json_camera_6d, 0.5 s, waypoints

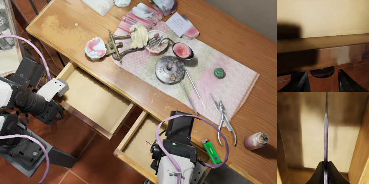R 87 177 858, 6 20 98, -53 84 -14, 4. L -254 65 959, 34 31 89, 78 43 -45, 39. Camera 887, 0 -29 -96
{"right": {"position": [0.087, 0.177, 0.858], "rotation": [0.849, 0.507, -0.150, -0.526, 0.839, -0.140], "gripper": 0.004}, "left": {"position": [-0.254, 0.065, 0.959], "rotation": [0.521, -0.848, 0.090, 0.781, 0.432, -0.450], "gripper": 0.039}}

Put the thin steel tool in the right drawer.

{"right": {"position": [0.094, 0.174, 0.908], "rotation": [0.822, 0.547, -0.156, -0.555, 0.831, -0.013], "gripper": 0.000}, "left": {"position": [-0.254, 0.065, 0.959], "rotation": [0.521, -0.849, 0.090, 0.782, 0.432, -0.450], "gripper": 0.038}}
